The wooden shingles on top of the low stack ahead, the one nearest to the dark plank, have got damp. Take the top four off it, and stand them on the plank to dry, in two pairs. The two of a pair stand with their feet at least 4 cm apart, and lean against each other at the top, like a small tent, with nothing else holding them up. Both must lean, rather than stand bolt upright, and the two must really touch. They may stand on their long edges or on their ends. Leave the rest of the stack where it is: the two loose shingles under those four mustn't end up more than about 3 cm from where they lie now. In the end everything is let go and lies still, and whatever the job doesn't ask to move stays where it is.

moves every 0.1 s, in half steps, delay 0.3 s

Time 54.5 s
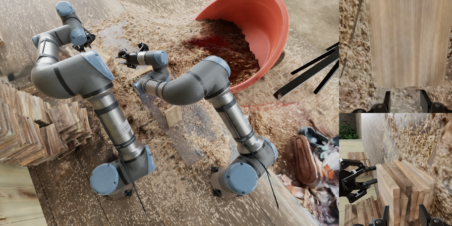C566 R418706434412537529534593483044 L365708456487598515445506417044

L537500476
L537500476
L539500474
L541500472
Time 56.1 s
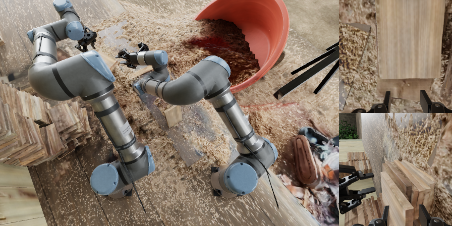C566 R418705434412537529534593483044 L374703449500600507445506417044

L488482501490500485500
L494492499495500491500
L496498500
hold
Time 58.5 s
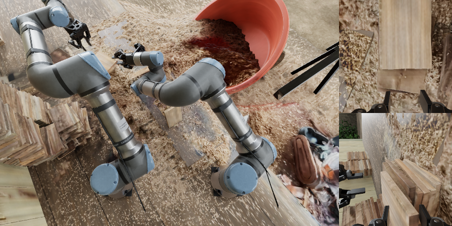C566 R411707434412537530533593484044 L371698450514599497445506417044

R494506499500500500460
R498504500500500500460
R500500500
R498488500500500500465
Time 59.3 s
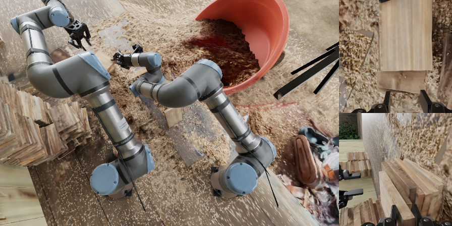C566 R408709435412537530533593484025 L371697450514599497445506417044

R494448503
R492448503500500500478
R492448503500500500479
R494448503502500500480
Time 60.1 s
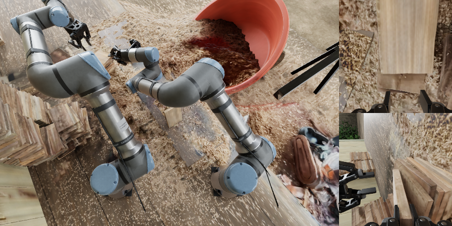C566 R406700435412537530533593483017 L371697450514599497445506417044

R520446504
R524452505
R520464504
R514474502
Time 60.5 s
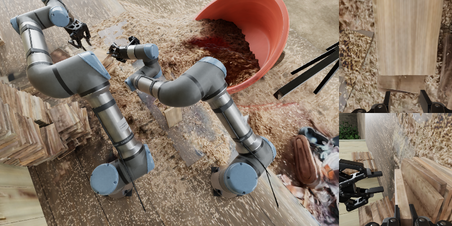C566 R406694435412537530533593483016 L371697450514599497445506417044

R510484501
R508488501
R506490501
R506492501
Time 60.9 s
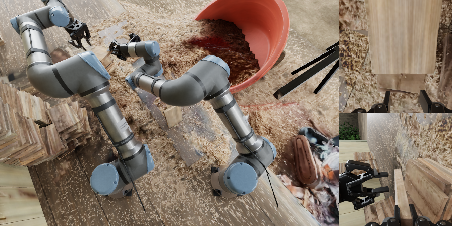C566 R408690436412537530533593483016 L371697450514599497445506417044

R506492501
R504496500
hold
hold
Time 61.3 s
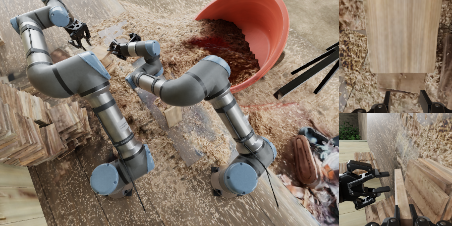C566 R409690436412537530533593484016 L371697450514599497445506417044

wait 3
R510498499496502498490
R541490496487508491490
R590482488472518479490
R652476473457530467490
R713478445445540456490
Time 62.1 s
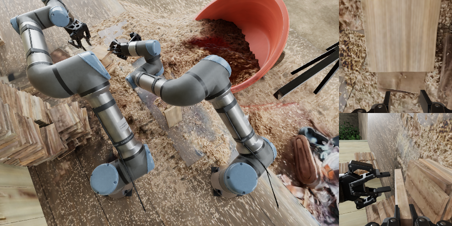C566 R409689436412537530534593483016 L371697450514599497445506417044

R768488409437546449490
R722496418450538458490
R744508390451538456490
R747520374453538457490
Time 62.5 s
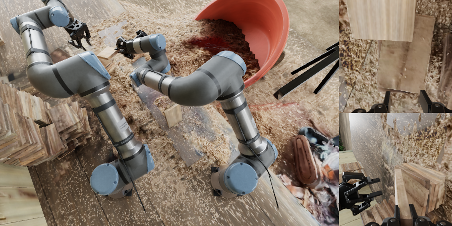C566 R425686433421552532541584466016 L371697450514599497445506417044

R695520397464530466490
R687524392465528468490
R647522412475522475490
R604516435482514484490
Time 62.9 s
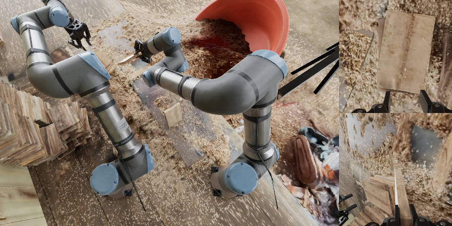C566 R454686421438572530548566442016 L371697450514599497445506417044

R567512457489510489490
R537506476492504495490
R517504488
R509502495
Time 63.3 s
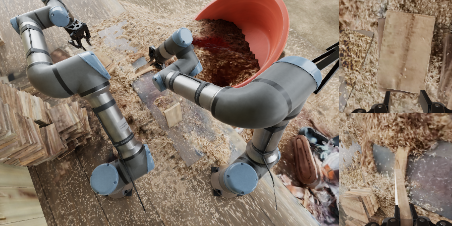C566 R472689410449582527548553430016 L371697450514599497445506417044

R504502498
hold
hold
hold
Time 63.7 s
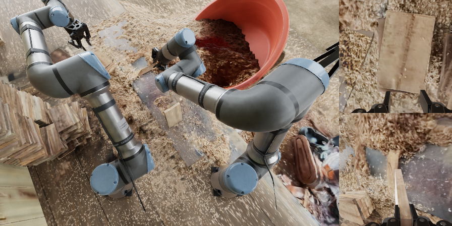C566 R475689408450583526548551429016 L371697450514599497445506417044

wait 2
R498502502498500498490
R496510504493500493490
R496518504485500488490
R496530504476500481490
R498534502466500476490
R500536498463498474490
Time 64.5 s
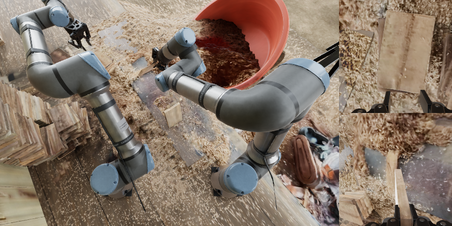C566 R476689408451584525549549428016 L371697450514599497445506417044

R503532494461498474490
R505526491464498476490
R507520491470500481490
R505512492479500486490
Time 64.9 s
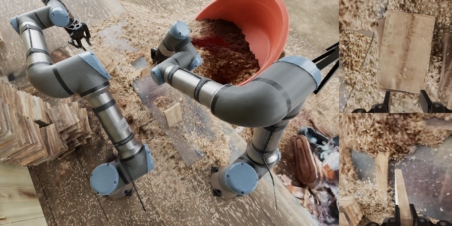C566 R475693409459590514553536423016 L371697450514599497445506417044

R505508494487500492490
R502506498494500495490
R502504498
hold
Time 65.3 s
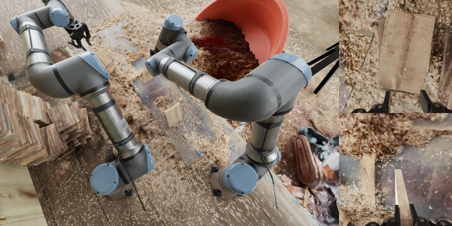C566 R476695408467594502555521420016 L371697450514599497445506417044

hold
hold
hold
hold
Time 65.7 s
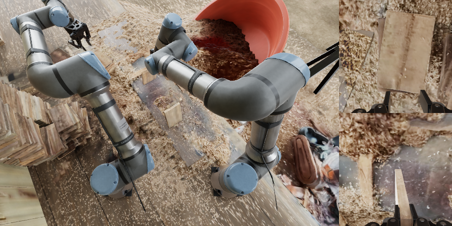C566 R476696408468595500556519419016 L371698450514599498445506417044

L497510506505504507500
L492520513510508515500
L488526517514512522500
L485528523517514526500
L483530524519516530500
L485530525519516530500
L485532527521516530500
L485532527523516531500
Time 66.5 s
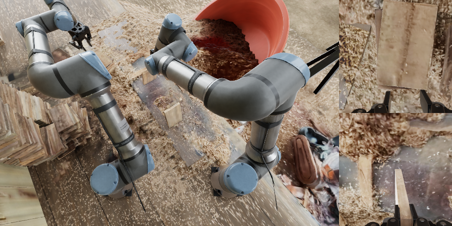C566 R476696408468595501556519419016 L370701452507600502441506419044

L485532525521516530500
L490534519516512522500
L495538511510508515500
L499540506507504509500
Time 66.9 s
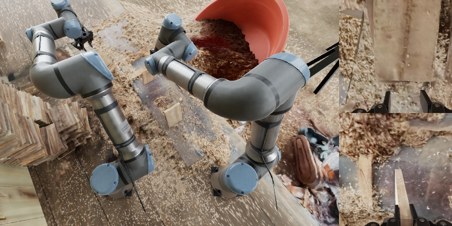C566 R476696408468595501556519419016 L368705455495599510436504424044

L502536502504502504500
L511526491
L518520482
L527514475
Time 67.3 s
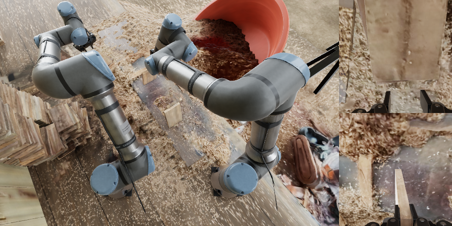C566 R476696408468595500556519419016 L367710457487598516432504426044

L532504469
L525498477
L527498475
L529496475
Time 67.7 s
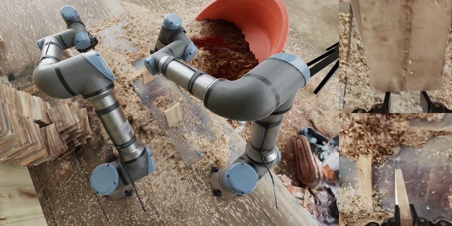C566 R476696408468595500556519419016 L369713455487598516432503427044

L531496471
L534496468
L527496475
L518486484
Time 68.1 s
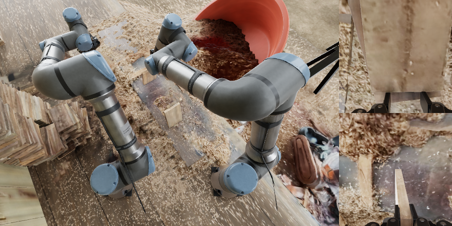C566 R476696408468595500556519419016 L372713452487598516432503427044

L509474491
L502462496
L500460498
L505464491499510512500
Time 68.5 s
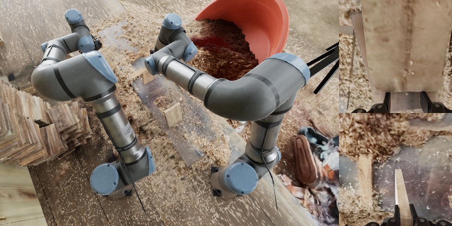C566 R476696408468595500556519419016 L375712449487598516432503427044

L510472481498520522500
L512480479497522524500
L515488472497526530500
L518490468496530532500
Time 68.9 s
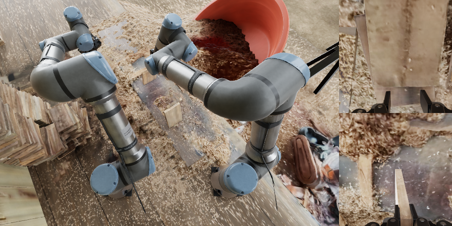C566 R476696408468595500556519419016 L375708448486598516431502427044

L515492473497526528500
L517490470496530532500
L520490468496532534500
L517492472497528530500
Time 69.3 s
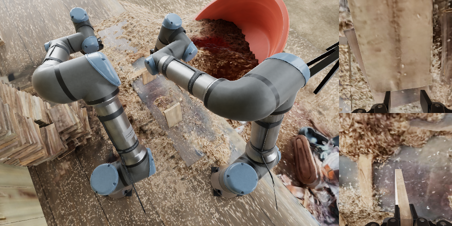C566 R476696408468595500556519419016 L377707445477596517424493435044

L517490470496530532500
L520490468496532534500
L517492472497528530500
L517490470496530534500
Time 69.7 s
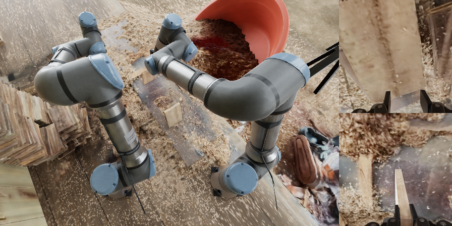C566 R476696408468595500556519419016 L379706442467592519418482445044

L520490466496532536500
L517492472497528530500
L520490468496530532500
L520490466496532534500
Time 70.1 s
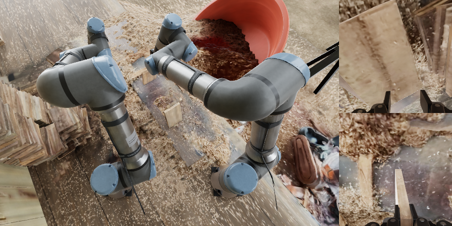C566 R476696408468595500556519419016 L381706438458588522415470456044

L517492472497528530500
L517490470496530532500
L520490468496532534500
L517492472497528530500
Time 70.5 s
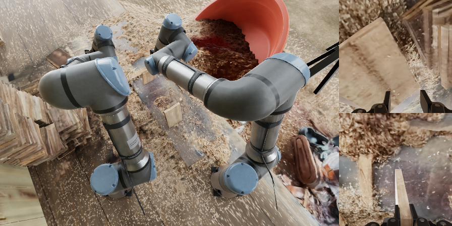C566 R476696408468595501556519419016 L383705434449582527415458467044

L519490470496530532500
L520490466496532536500
L517492472499528530500
L520490468498530532500
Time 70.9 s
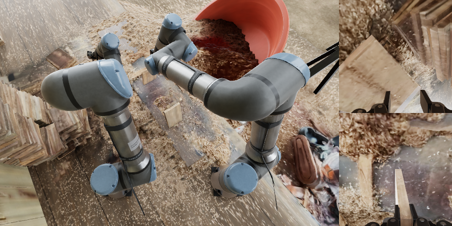C566 R476696408468595501556519419016 L386704431443575532418447478044

L522490466496532534500
L519492472497528530500
L519492470496530532500
L519494470496530534500
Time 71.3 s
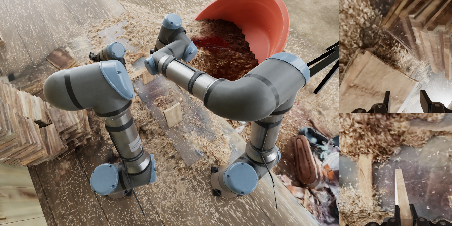C566 R476696408468595501556519419016 L388703427438568539424436489044

L517496472497528530500
L517496472497528530500
L517496472497526530500
L517498472495526528500
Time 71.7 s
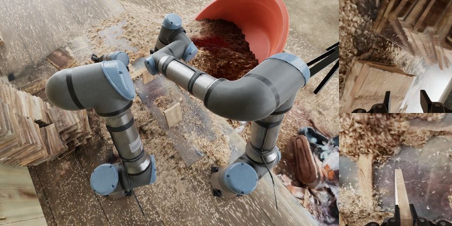C566 R476696408468595501556519419016 L390702424434559547433425500044

L517498478495522524500
L517492478495524526500
L517488478497526528500
L519482476496530532500
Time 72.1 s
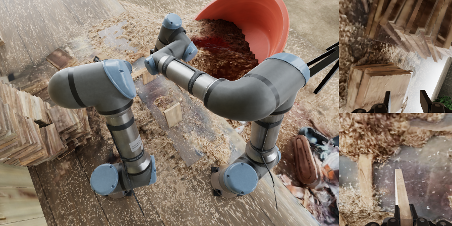C566 R476696408468595501556519419016 L392701421433552553442419507044

L519480474496532534500
L519478472496532536500
L519476472496532536500
L515482477497526528500
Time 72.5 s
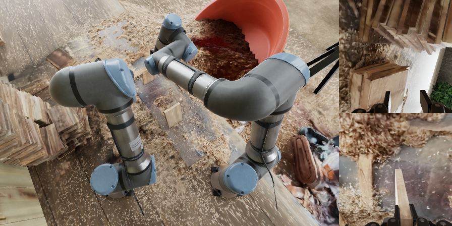C566 R476696408468595501556519419016 L394700418434546560453413514044

L510488485498518520500
L505494491499510512500
L503498494499504506500
hold
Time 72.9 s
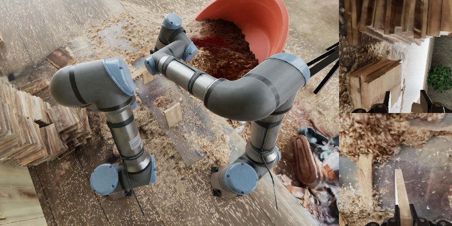C566 R476696408468595501556519419016 L396697415436537567467408520044

hold
hold
hold
hold
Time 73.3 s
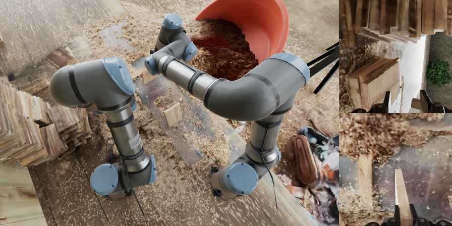C566 R476696408468595501556519419016 L397696414437535569472407522044

hold
L500512498
L502524498
L504534496
L507540495
L507544495
L507546495
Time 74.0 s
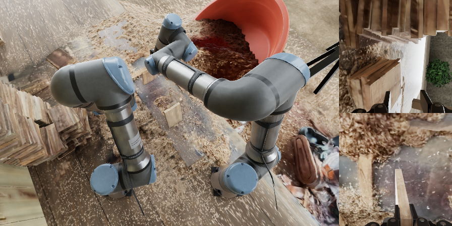C566 R476696408468595501556519419016 L397698414437535569472407522044

L507548495
L507546495
L504542496502500500500
L504538498
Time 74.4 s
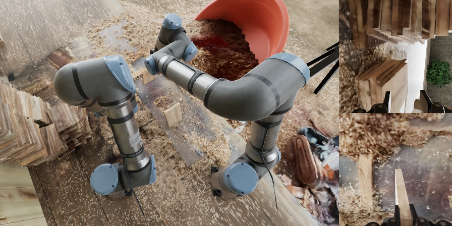C566 R476696408468595501556519419016 L397703413437535569472407522044

L498530504
L493524511
L486520521
L479518526
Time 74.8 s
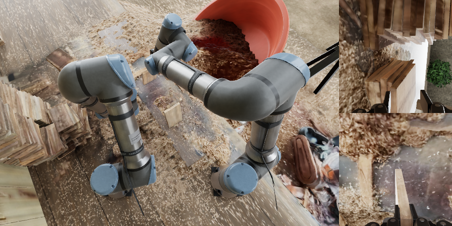C566 R476696408468595500556519419016 L398708413437535569472407522044

L479514526
L477514528
L475514529
L477512526
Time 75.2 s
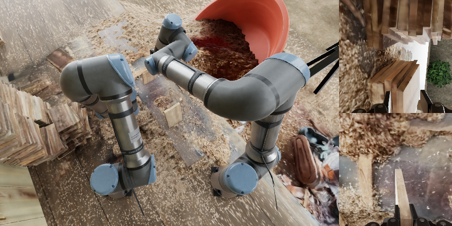C566 R476696408468595500556519419016 L397711414437535569472406521044

L482508520
L489504513
L493500509500502500460
L497498506500502500460
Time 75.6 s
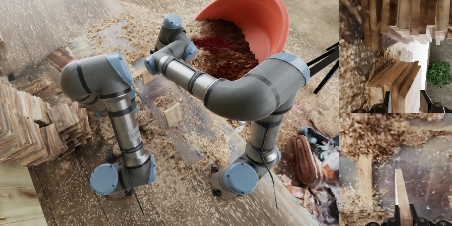C566 R476696408468595500556519419016 L394713418437535569472406521044

L498496504500502500460
L500494502
L498482502500500500470
L498470502502500498480
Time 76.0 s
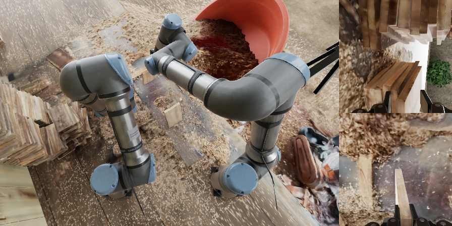C566 R476696408468595500556519419016 L393713419437535570472406521030

L496460502502500500480
L496458502502500500481
L494456501
L494454501500500500483
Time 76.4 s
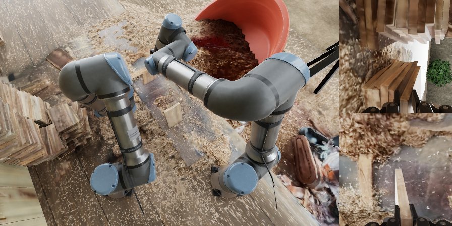C566 R476696408468595500556519419016 L393712419437535570472406521020

L494452501500500500484
L494454501500500500485
L496454502500500500486
L496456500500500500487
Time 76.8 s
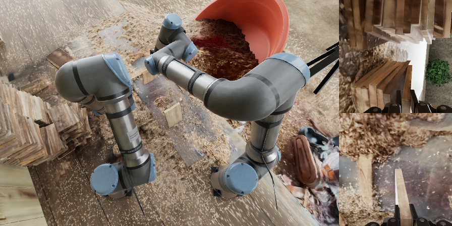C566 R476696408468595500556519419016 L392707420437534570472406521015

L496454500500498500488
L496452500500498500488
L498456498
L498458498
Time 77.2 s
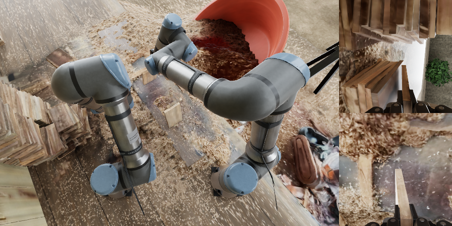C566 R476696408468595500556519419016 L391702420437535570472406521012

L500468498
L500476498
L500484498
L500490498
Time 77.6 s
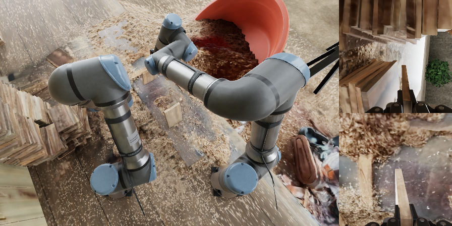C566 R476696408468595500556519419016 L390697420437535570472407521012

L500492496
L500494496
L500494496
L500498498
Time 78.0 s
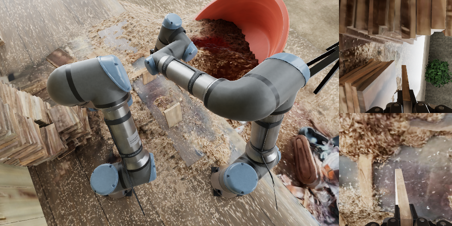C566 R476696408468595500556519419016 L390696420437535569472407521012

L502498498
hold
hold
hold
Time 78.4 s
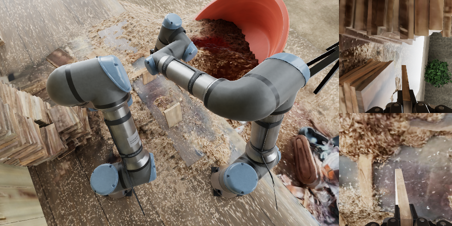C566 R476696408468595500556519419016 L391695420437535569472406521012

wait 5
L502500500498502498490
L508494497496504498490
L521486492493506493490
L534476484487508491490
L549468473481510486490
L567462461476512483490
L585460443472514479490
L597462424468516476490
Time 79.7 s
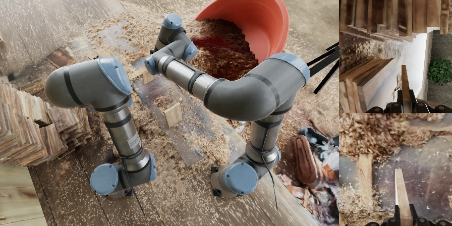C566 R476696408468595500556519419016 L393693419440539570470408525012

L610466401465518474490
L618474382463518472490
L622484363461518470490
L624496347461516470490
